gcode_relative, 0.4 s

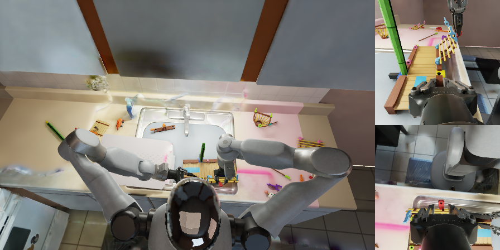R 239 -145 135, -21 -2 -98, -9 100 0, 35. L 288 -17 43, 8 -86 -50, -100 -10 0, 19. Camera -95 11 1228, 52 3 -85, 6 -100 1

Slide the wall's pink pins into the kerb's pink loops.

T1 G91 G1 X10.1 Y-2.6 Z35.7 A0.4 B1.3 C-2.5 S34.7
T2 G91 G1 X0.0 Y0.0 Z0.0 A0.0 B0.0 C0.0 S0.0
